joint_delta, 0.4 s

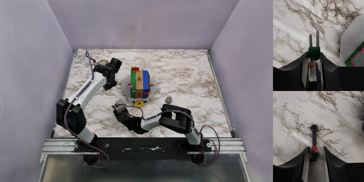R joints 75 121 58 37 36 15, 215 159 23, 75 55 -36, 60 -80 1, 27. L joints -25 92 82 -64 -26 -55, 320 210 159, 42 28 -86, 55 -83 0, 21. Camera -162 46 951, 50 -1 -87, -1 -100 1

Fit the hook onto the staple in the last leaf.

R501499497507498500499 L500500500500500500479
